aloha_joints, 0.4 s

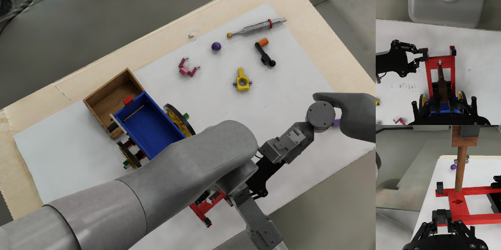R joints 32 57 -78 -81 46 -34 60, 256 -98 89, -18 95 -26, 98 18 -1, 14. L joints -117 1 119 -103 -28 4 -58, 283 -49 212, -1 -1 -100, -15 99 0, 13. Camera 189 64 1038, 27 -16 -95, -51 -86 0
[-2.044, 0.016, 2.068, -1.796, -0.482, 0.072, -1.018, 0.18, 0.553, 0.994, -1.359, -1.406, 0.803, -0.587, 1.046, 0.20]

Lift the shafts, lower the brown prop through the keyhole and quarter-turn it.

[-2.044, 0.013, 2.068, -1.794, -0.489, 0.088, -1.024, 0.00, 0.557, 1.002, -1.360, -1.414, 0.801, -0.585, 1.045, 0.00]
